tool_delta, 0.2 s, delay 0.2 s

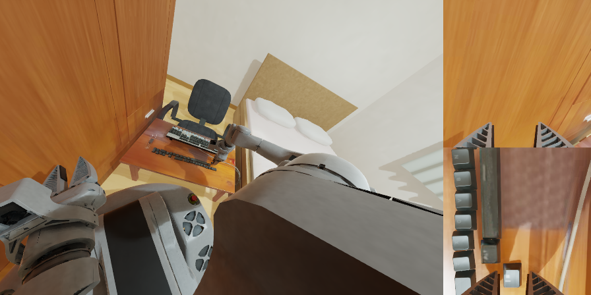R 228 662 509, 1 99 14, 9 -14 99, 23. L -251 402 184, -55 36 75, 70 -30 65, 35. Base. Head -43 54. Camera 687, 29 67 68, 92 -40 0

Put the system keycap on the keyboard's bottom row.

R500499505500500500501 L500500500500500500501 E500500
